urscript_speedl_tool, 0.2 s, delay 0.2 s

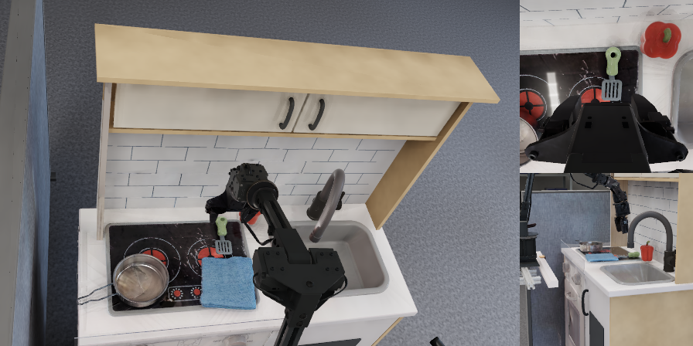R 148 788 601, -1 98 18, 98 -2 18, 51. Camera 896, 19 72 66, 97 -25 0

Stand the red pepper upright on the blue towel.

speedl(in_tool([0.078, 0.094, 0.051, 0.01, 0.30, 0.17]), a=5)
rq_move(0)
